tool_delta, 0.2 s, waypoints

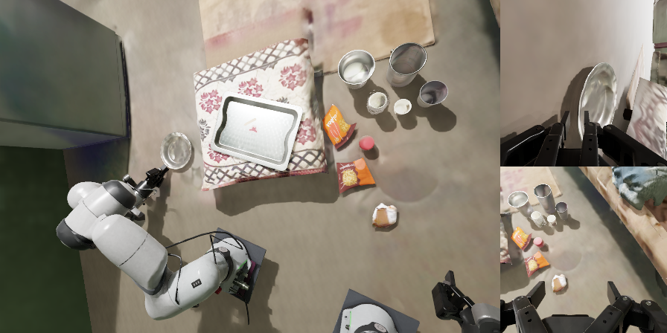R 216 627 -221, 16 89 43, 95 -2 -30, 88. L -876 1077 -5, 40 58 71, 28 -82 50, 23. Camera 961, -36 93 0, 93 36 0

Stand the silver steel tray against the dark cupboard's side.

L495514456500498500501
